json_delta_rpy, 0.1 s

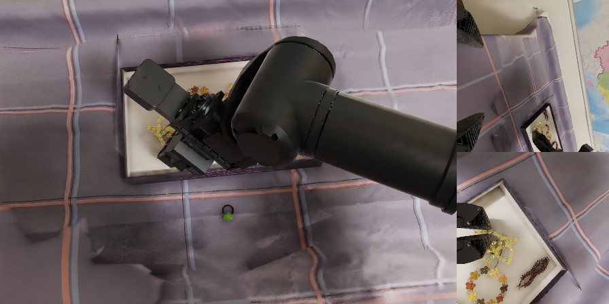R 476 94 16, 28 37 -89, 80 -60 0, 5. L 266 445 207, 75 -29 -59, -36 -93 0, 92. Camera 167 26 859, 33 -3 -94, -8 -100 0

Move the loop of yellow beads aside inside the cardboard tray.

{"right": {"position": {"x": -0.2, "y": -1.2, "z": -1.0}, "grip": 0.00}}
